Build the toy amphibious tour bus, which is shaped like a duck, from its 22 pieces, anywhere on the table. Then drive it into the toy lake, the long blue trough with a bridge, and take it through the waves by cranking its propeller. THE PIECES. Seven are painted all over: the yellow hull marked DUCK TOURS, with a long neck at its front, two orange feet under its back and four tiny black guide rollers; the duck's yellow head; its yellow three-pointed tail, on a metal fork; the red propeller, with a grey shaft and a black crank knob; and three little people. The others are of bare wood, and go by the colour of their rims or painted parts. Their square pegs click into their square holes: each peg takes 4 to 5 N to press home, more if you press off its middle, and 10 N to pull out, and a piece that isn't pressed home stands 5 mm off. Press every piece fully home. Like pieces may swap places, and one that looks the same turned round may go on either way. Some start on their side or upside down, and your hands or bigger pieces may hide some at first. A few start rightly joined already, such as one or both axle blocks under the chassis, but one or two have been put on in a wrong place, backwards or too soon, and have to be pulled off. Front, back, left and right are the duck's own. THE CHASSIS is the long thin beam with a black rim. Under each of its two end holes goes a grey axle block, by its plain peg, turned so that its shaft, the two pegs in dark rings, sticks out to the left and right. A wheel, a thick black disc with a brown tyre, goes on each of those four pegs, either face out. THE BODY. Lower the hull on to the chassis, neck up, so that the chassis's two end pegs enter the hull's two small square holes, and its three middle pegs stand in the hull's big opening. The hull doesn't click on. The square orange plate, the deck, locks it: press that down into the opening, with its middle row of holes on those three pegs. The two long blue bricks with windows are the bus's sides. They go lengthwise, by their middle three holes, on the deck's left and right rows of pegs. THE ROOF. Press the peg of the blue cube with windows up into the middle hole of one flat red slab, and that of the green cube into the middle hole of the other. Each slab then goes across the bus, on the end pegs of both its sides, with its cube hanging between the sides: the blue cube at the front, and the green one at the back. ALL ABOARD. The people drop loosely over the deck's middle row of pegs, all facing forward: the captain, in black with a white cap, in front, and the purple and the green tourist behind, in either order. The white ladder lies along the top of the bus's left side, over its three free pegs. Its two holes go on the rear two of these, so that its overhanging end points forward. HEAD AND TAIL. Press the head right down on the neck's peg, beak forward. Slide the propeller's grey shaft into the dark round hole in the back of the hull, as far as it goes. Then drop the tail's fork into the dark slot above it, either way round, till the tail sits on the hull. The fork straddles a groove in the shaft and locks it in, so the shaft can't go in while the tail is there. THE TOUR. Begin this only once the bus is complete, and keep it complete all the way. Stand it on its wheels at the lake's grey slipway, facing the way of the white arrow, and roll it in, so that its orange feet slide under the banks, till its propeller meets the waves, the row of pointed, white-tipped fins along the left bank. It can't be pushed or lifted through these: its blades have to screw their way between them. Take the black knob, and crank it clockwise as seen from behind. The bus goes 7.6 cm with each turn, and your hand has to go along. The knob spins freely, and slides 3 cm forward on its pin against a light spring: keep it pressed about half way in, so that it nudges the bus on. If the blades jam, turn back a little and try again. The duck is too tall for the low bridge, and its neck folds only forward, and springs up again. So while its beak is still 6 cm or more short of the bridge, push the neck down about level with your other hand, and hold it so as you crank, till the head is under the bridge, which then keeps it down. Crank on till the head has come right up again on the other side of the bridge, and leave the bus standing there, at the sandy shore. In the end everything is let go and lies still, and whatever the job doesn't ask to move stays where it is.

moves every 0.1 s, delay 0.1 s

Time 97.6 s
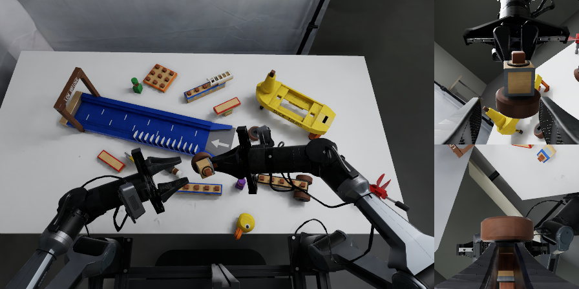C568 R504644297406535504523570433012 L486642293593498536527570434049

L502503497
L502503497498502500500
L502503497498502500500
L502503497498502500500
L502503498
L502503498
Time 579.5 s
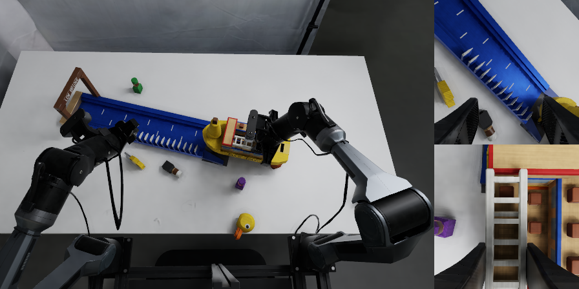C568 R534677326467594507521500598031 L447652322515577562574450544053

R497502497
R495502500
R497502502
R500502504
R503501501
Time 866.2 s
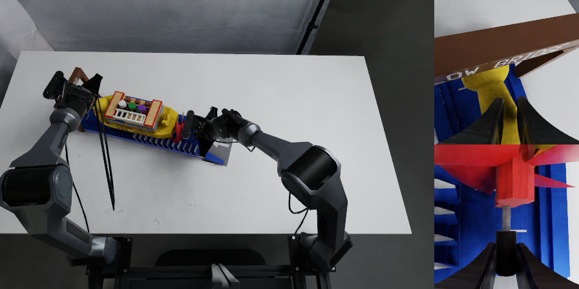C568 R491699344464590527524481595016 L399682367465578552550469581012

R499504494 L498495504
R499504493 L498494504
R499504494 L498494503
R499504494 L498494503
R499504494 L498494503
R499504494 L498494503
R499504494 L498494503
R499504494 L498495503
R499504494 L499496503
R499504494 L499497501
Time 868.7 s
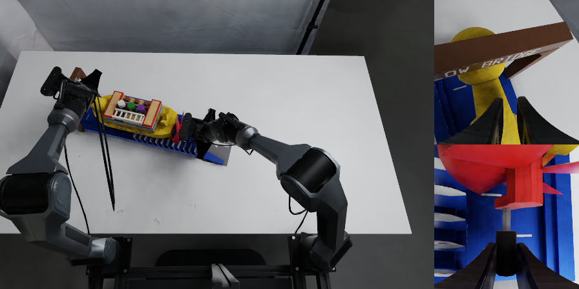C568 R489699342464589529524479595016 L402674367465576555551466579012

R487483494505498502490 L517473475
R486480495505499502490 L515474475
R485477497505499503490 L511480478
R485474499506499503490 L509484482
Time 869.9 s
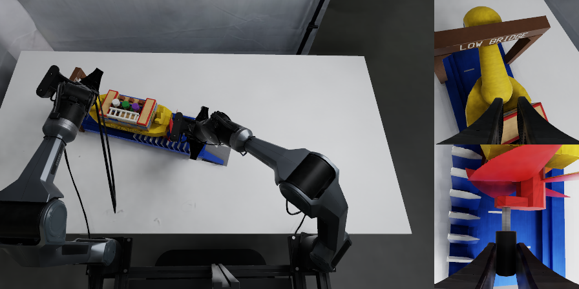C568 R484692340466589531522475594016 L409663358465577554550467580012

R495477522507501503490 L502497496
R497481522506501502490 L501498497
R498484523506501502490 L500500498
R500487523505501501490
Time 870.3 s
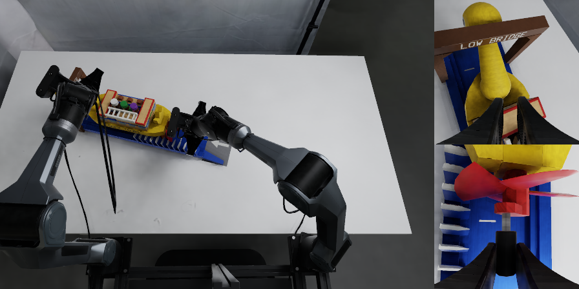C568 R482688343466588533522473594016 L409662357465576554551467580012

R500492521504501501490
R500496519503501500490
R499499516
R499501513502500499490
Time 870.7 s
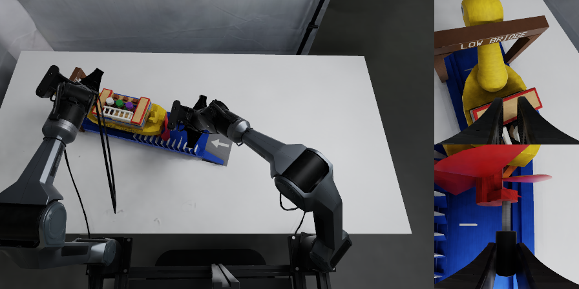C568 R483688348466587535524472593016 L409662357465576554551467580012

R497501510501499499490
R497502509
R496504507
R495504506501499499490
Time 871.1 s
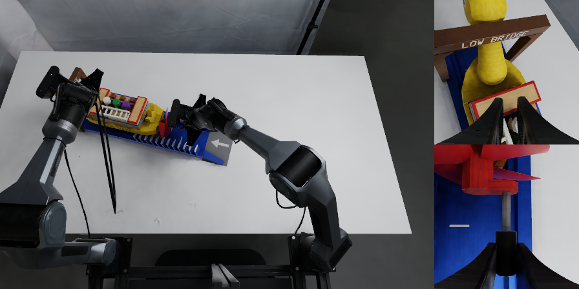C568 R482693351469589534524473593016 L409662357465577554551467580012

R493503506
R493502505501499500490
R493504502
R493505501
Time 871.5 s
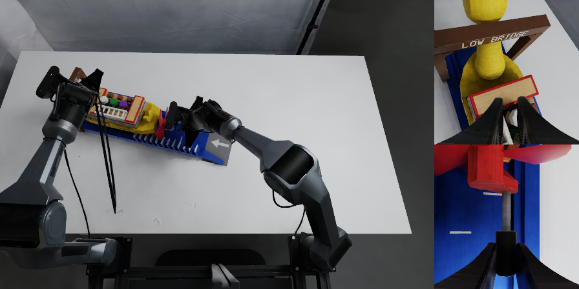C568 R480696351469589533522473594016 L409662357465577554551467580012

R493506500
R494506500
R496504502501500500490
R497505502
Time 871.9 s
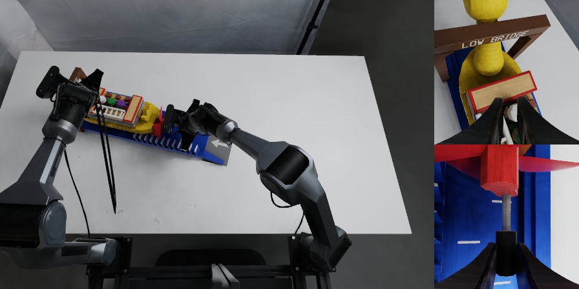C568 R477698350468589532522474594016 L409662357465577554551467580012

R497505500
R497506499
R498506499
R497506498
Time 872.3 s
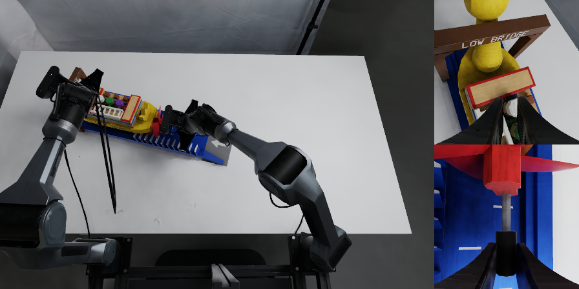C568 R476698350467589533522473594016 L409662357465577554551467580012

R497507497501500500490
R498506497
R499506498
R501505497
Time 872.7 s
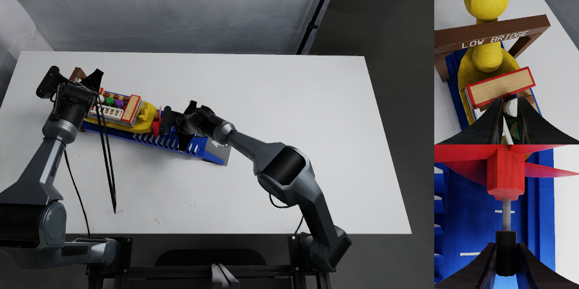C568 R475699350467588534522473593016 L409662357465577554551467580012

R501505497
R501505497
R501505498
R502505498
R502505498
R501505498
R502505498
R502505498
R502505498
R502505498
R502505499
R502505498
R499504497
R497504495
R495504494501499499490
R493503493
R492503493502499500490
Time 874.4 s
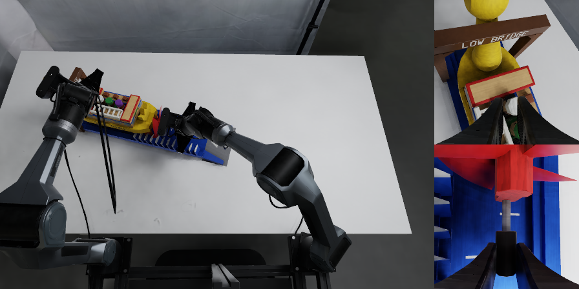C568 R474699349467588534523473593016 L409662357465577554551467580012

R492503494
R491502494
R491501493502499500490
R490499493503498501490
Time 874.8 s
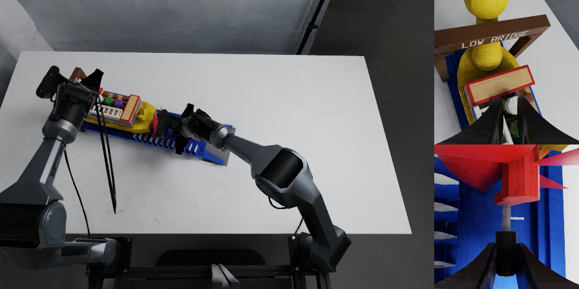C568 R472699347467588535523472593016 L409662357465577554551467580012

R489498493503498501490
R490498493502498501490
R490496493502498501490
R488493493503498502490
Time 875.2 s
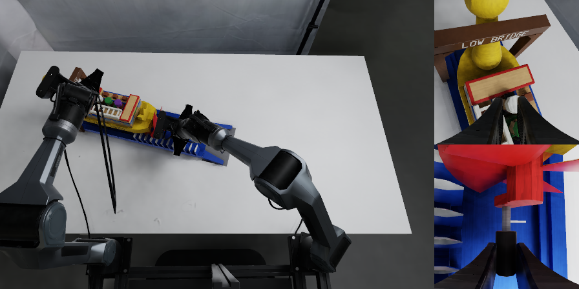C568 R471699347467587536524471593016 L409662357465577554551467580012

R487492492503497502490
R487491492503498502490
R487489492503497502490
R486487492504497503490
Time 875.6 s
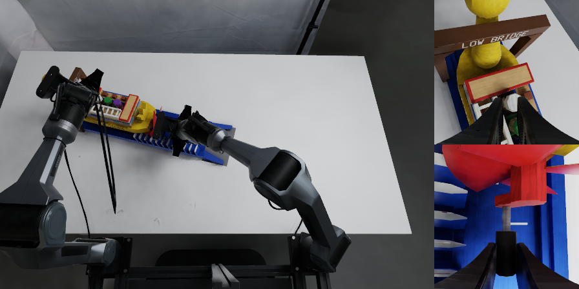C568 R471699346467587537524470592016 L409662357465577554551467580012

R485485493504497503490
R485485493504498503490
R485483494504498503490
R484480494504497503490
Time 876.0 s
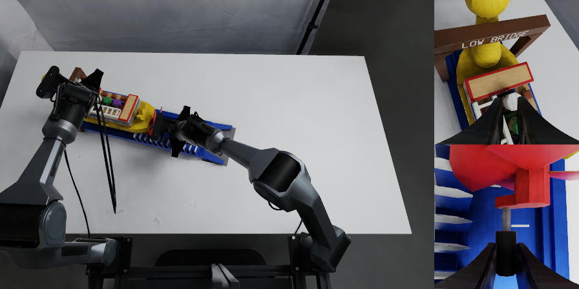C568 R470698345467587538524469592016 L409662357465577554551467580012

R484478495504497504490
R485479495504497504490
R485477497505498504490
R484475497505498504490
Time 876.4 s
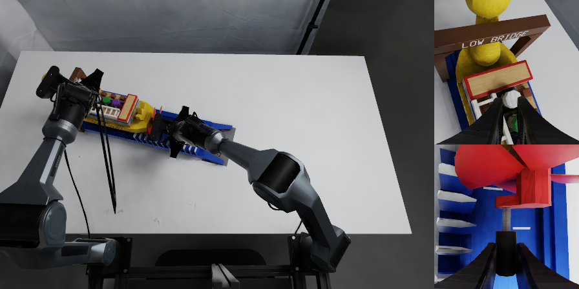C568 R469698345467586538523468592016 L409662357465577554551467580012

R484472498505498504490
R485473499505498504490
R486473501506497504490
R487472503506498505490
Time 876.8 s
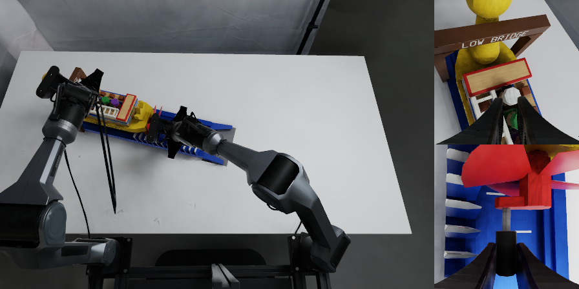C568 R468696344468587538524468592016 L409662357465577554551467580012

R488471505506498504490
R488470506506498504490
R488468508507498505490
R488469510507498505490
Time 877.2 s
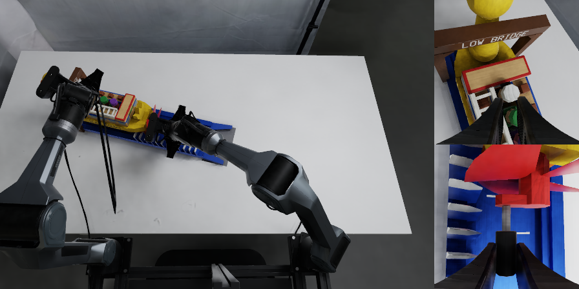C568 R467694344468587539523467592016 L409662357465577554551467580012

R490471512507499504490
R491470514507499504490
R493472514506500504490
R495475516506500504490
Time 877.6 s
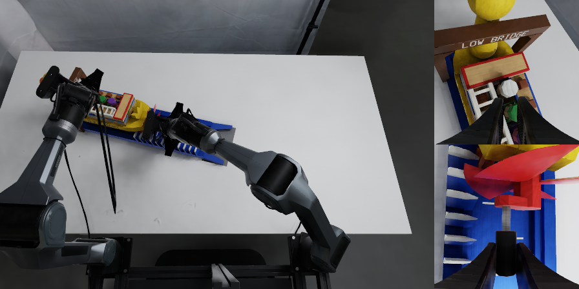C568 R465691345468586540522466591016 L409662357465577554551467580012

R496477517506500503490
R496478517506500503490
R498480518505501503490
R499482519505501502490
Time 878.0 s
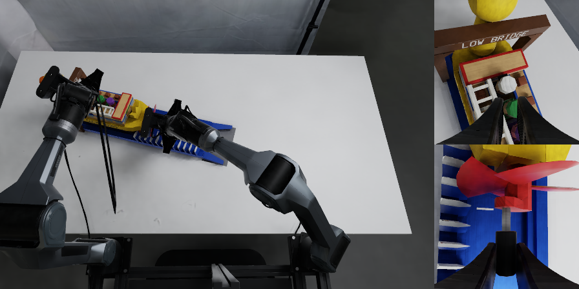C568 R464690346468585541522465591016 L409662357465577554551467580012

R500484518505500502490
R500488518504501501490
R500490517504500501490
R500492514503500501490
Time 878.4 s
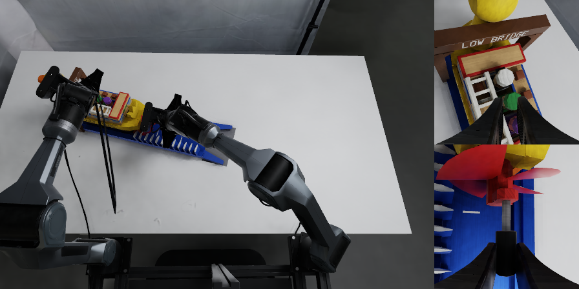C568 R464688350468585542522463590016 L409662357465577554551467580012

R500494513502501500490
R500496512
R500496511
R500497509
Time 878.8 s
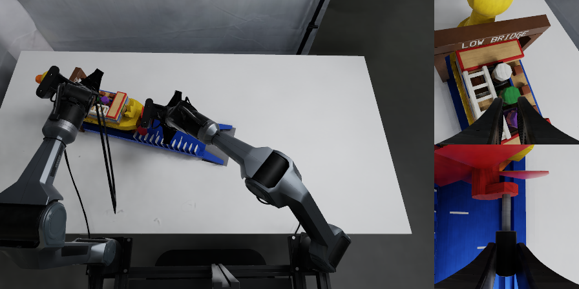C568 R465689354469585543523462590016 L409662357465577554551467580012

R499497508501500500490
R498497508
R498498507501499500490
R498498507
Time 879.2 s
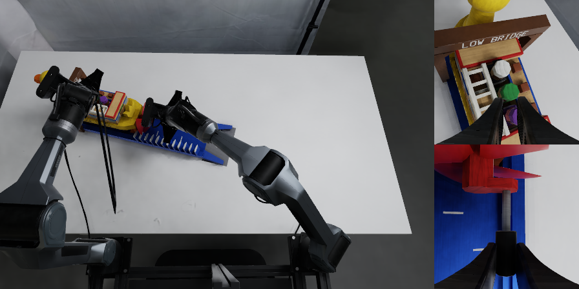C568 R465691355471585543523463590016 L409662357465577554551467580012

R498498506501499500490
R498495506
R498494505
R497495505
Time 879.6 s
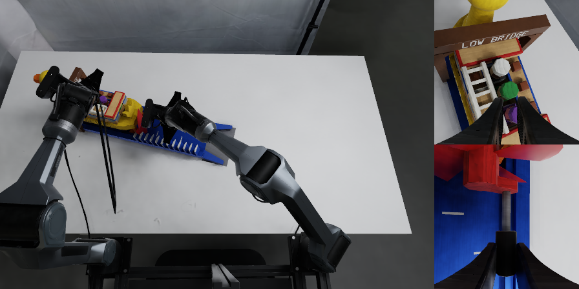C568 R464694356471586541522464591016 L409662357465577554551467580012

R497497506501500500490
R497496506
R498497504
R498498503
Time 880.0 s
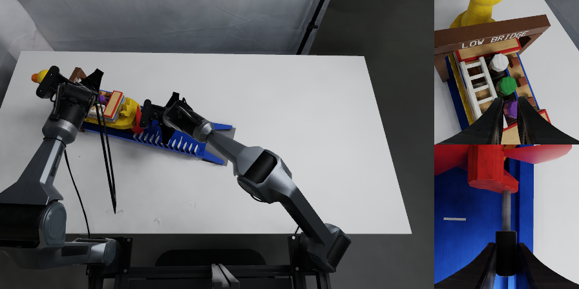C568 R462695356471587541521464591016 L409662357465577554551467580012

R498500503
R499500504
R499500503
R498500503501500500490
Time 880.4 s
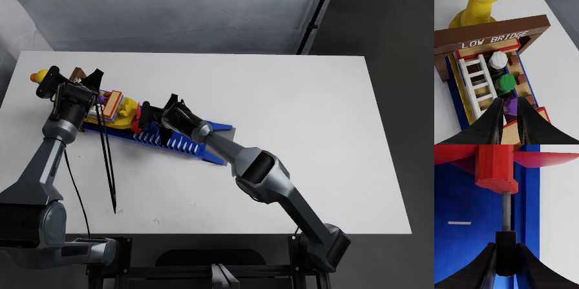C568 R461697355471587540521465591016 L409662357465577554551467580012

R499499504
R500499504
R502499504
R502498503
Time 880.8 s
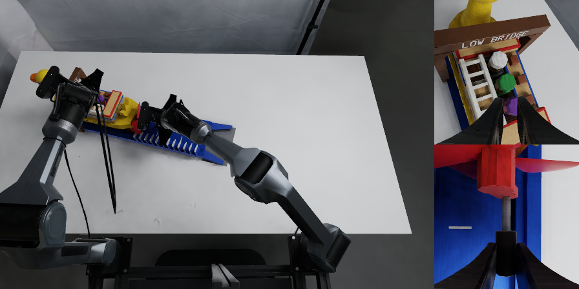C568 R460697355470586540521465591016 L409662357465577554551467580012

R503498503
R503498503
R503498503
R503498503
R503498503
R503498503
R503498503
R503498503
R502498503
R502498503
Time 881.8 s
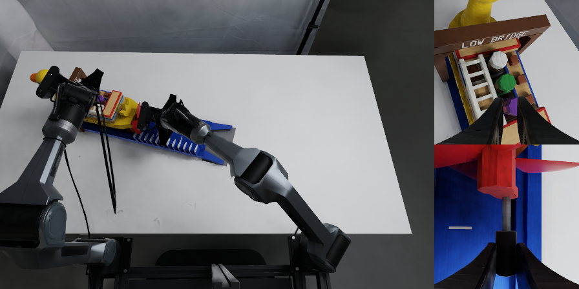C568 R460697355470587540521465591016 L409662357465577554551467580012

R502498503
R502498503
R502498503
R502498503
R502498503
R502498503
R502499502
R502499502
R502499502
R501499502
R501499502
R501494504502500501490 L500496492
R500489505503500502490 L500493485
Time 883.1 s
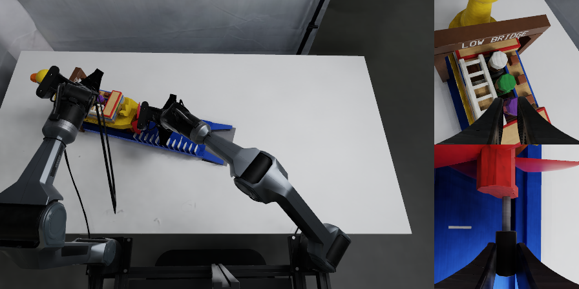C568 R460697355471587540521465591016 L409662357465577554551467580012

R499486506503500502490 L500488473
R498483507504500503490 L500486464
R498484506504500503490 L500491472
R498486505503500503514 L501491471
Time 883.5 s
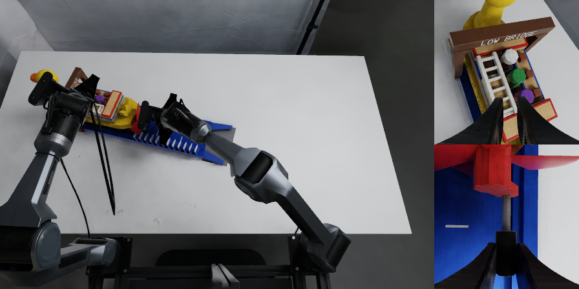C568 R460697356471586541521464591016 L409657349464575555551467579012

R497487504503500503511 L502490467
R496487504503500503507 L502491471
R497481498502499503500 L501490470498499499500
R498476494502499503500 L501490468
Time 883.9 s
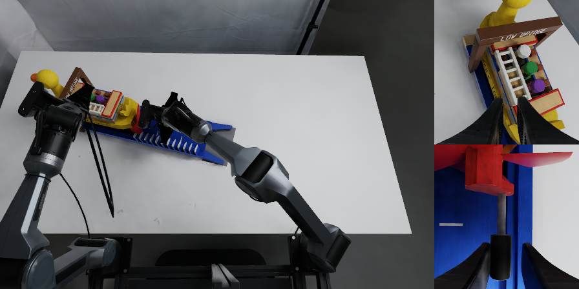C568 R461696357471586542521463590026 L409653339464575555551467579012

R502468489502499503500 L501492471
R503464487502499504500 L502495477
R501467489502499504500 L502499485
R500471490502500504500 L502501492
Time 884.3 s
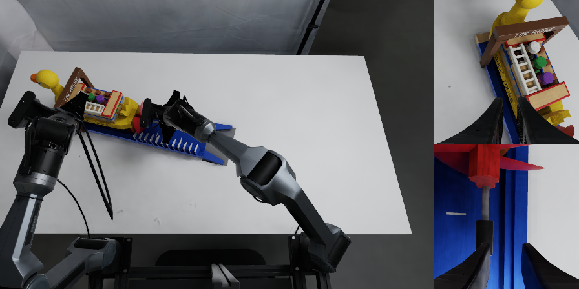C568 R464690355471586542521462590026 L409649331464575555551467580012

R499475490502500503500 L502502496
R499477490501500503500 L502503498
R497478491501499503500 L502503498
R497480491501499503500 L502502499
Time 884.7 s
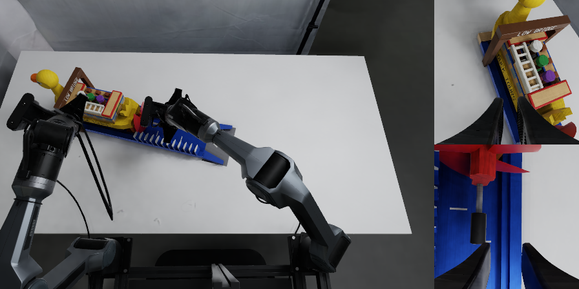C568 R466685353471585543521462590026 L409649330464576554551467580012

R497485492 L502502499
R497486491 L502502499
R497485491 L502502499
R497484490 L502502499
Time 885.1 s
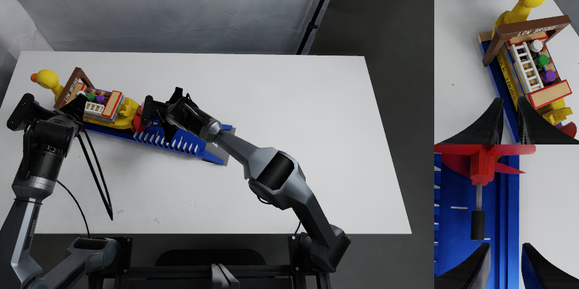C568 R466683352470585543521462590026 L409649330464576554551467580012

R497484491 L502502499
R497487492 L501502499
R496490493
R496491493
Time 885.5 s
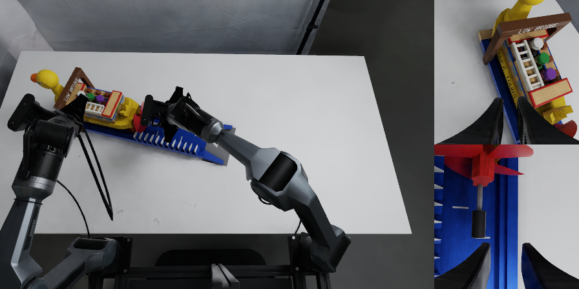C568 R467681352470585544521461590026 L410649330464576554550467580012

R496491493
R496491494
R496491494
R496491494
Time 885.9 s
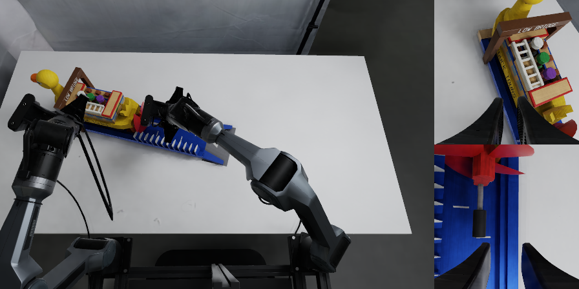C568 R467681351470585544521461590026 L410649330464576554551467580012

R496491494
R496491494
R496491494
R496491494
R496492495
R497495496
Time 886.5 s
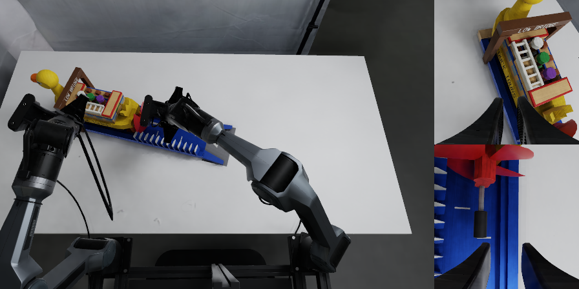C568 R466679351469584544521461590026 L410649330464576554551467580012

R498498498
hold
hold
hold
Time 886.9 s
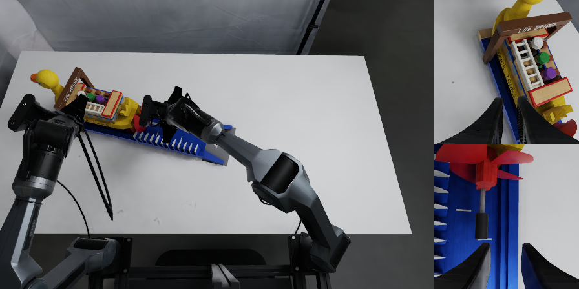C568 R466678350469584544521461590026 L410649330464576554551467580012

hold
hold
hold
hold
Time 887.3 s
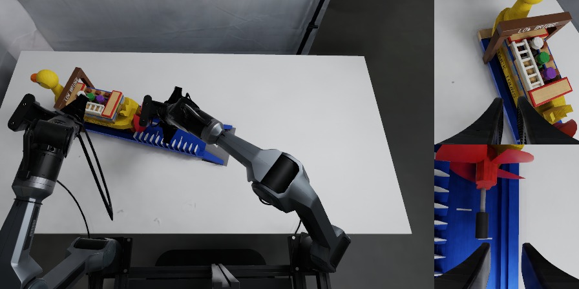C568 R466679350469584544521461590026 L410649330464576554551467580012

hold
hold
hold
hold
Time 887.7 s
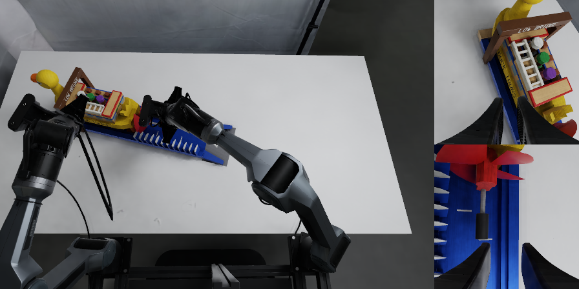C568 R466678350469584544521461590026 L410649330464576554551467580012

hold
hold
hold
hold
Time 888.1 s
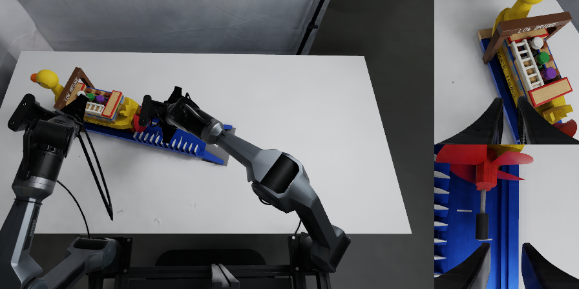C568 R466678350468584544521461590026 L410649330464576554551467580012

done
